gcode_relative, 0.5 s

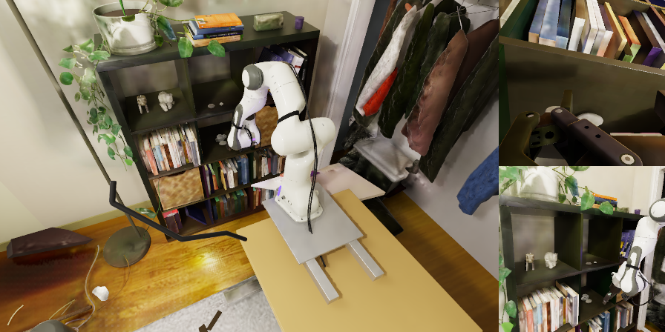R 588 65 99, 41 10 -91, -21 98 1, 80. Camera -646 505 1211, 65 -29 -70, -40 -92 0

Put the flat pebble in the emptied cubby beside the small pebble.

G91 G1 X55.7 Y11.0 Z-17.8 A1.2 B-5.1 C-3.1 S80.2
